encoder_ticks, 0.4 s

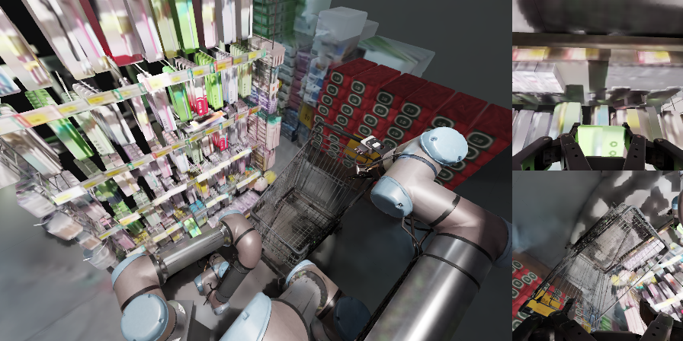R joints 44 -126 110 -94 -70 -41, 373 -364 1042, 47 1 -88, 1 100 1, 87. L joints 39 16 108 -209 -31 -95, 456 312 211, 64 58 -50, -67 75 0, 60. Camera -74 3 1575, 66 -2 -75, 0 -100 3
2546,609,3304,984,1251,1578,87,2493,2227,3281,-332,1698,970,60

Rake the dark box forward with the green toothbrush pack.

2546,609,3304,984,1251,1578,87,2528,2257,3252,-389,1611,1036,20
